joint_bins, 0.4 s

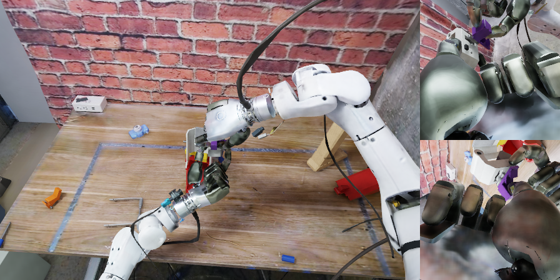R joints 5 -40 -40 -95 -21 62 50, 505 -5 346, 23 16 -96, -9 -98 -18, 12, tips 4 -150 241, 3 -171 244, 12 -136 156, 36 -137 150, 50 -146 133. L joints 59 8 12 -92 -130 49 4, 530 -4 317, 54 -3 84, 2 -100 -5, 34, tips -42 149 229, -41 195 227, -16 150 130, 6 152 125, 21 163 111. Camera 35 -25 880, 68 4 -74, 7 -100 0

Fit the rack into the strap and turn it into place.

129 131 128 133 125 131 126 0 128 128 128 128 128 128 128 128 128 128 128 128 128 128 128 128 128 128 128 128 128 128 0 128 128 128 128 128 128 128 128 128 128 128 128 128 128 128
